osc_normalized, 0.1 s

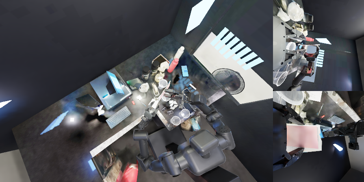R 522 19 299, 59 79 -16, 17 8 98, 100. L 447 117 287, 54 -83 13, -84 -52 17, 45. Camera 349 353 1325, 26 -10 -96, -37 -93 0

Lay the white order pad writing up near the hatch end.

[0.000, 0.000, 0.000, 0.000, 0.000, 0.000, -0.64, 0.000, 0.000, 0.000, 0.000, 0.000, 0.000, 0.14]
